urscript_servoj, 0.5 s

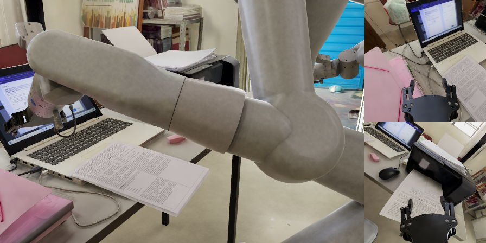R joints -71 4 37 -112 1 -46 32, 166 -344 140, 91 29 -28, 40 -75 52, 71. L joints 24 29 -44 -110 -6 36 -64, 362 436 191, 76 -29 -58, -38 -93 -2, 71. Camera -229 812 443, 51 -78 -36, -84 -55 0
servoj([-1.2388, 0.0645, 0.6463, -1.9632, 0.0125, -0.8036, 0.5563]) # right
rq_move(0) # right
servoj([0.4109, 0.5115, -0.7628, -1.9150, -0.1031, 0.6267, -1.1153]) # left
rq_move(0) # left

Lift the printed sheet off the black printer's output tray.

servoj([-1.2137, 0.0315, 0.7289, -1.7240, -0.8152, -1.1909, -0.1306]) # right
